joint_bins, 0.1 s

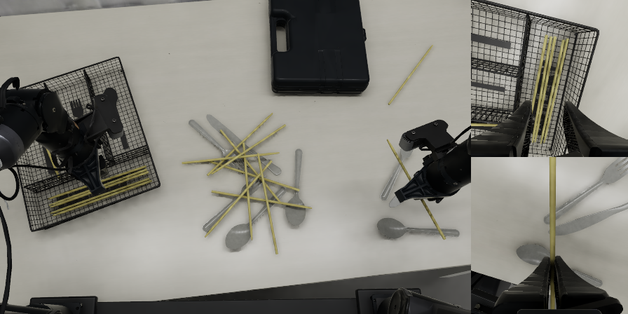R joints -19 85 -44 6 57 -44, 216 -354 107, -1 9 -100, 37 -93 -9, 4. L joints -8 93 -56 -7 57 57, 275 234 118, 1 -11 -99, -87 -48 4, 31. Camera -2 0 849, 37 -3 -93, -3 -100 2

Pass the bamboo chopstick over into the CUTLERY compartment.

133 128 128 137 130 132 0 125 128 125 119 130 117 81
